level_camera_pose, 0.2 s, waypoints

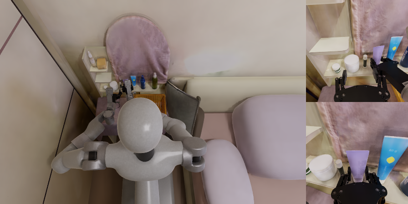R -197 1095 780, -28 27 92, 96 0 29, 34. L -272 1043 682, -2 26 97, 100 -1 3, 69. Camera 1141, 1 87 50, 100 -2 0
R451774445472527592596500529034 L432761421498526597600499503069

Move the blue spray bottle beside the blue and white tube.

R451774445472526592596500529047 L432761421498526597600499503070
